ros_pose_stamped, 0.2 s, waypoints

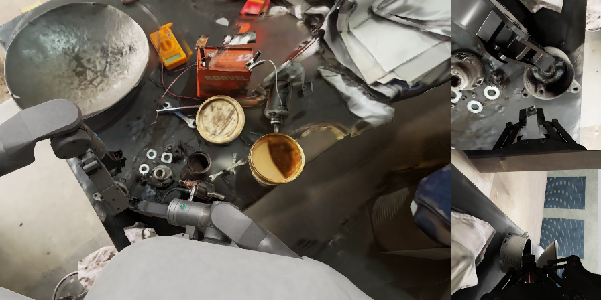R 207 277 44, 4 96 -29, 1 29 96, 0. L 276 313 50, -1 1 -100, -66 75 1, 15. Camera 118 12 794, 33 6 -94, 18 -98 0
right_pose: {position: {x: 0.2067, y: 0.2770, z: 0.0442}, orientation: {x: 0.018, y: 0.803, z: 0.596, w: 0.012}}
right_gripper: {position: 0.0000}
left_pose: {position: {x: 0.2765, y: 0.3132, z: 0.0504}, orientation: {x: 0.351, y: -0.936, z: -0.006, w: 0.002}}
left_gripper: {position: 0.0146}

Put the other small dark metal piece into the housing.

right_pose: {position: {x: 0.2067, y: 0.2746, z: 0.0377}, orientation: {x: 0.021, y: 0.808, z: 0.589, w: 0.012}}
left_pose: {position: {x: 0.2742, y: 0.3094, z: 0.0604}, orientation: {x: 0.352, y: -0.936, z: 0.001, w: -0.003}}
left_gripper: {position: 0.0000}
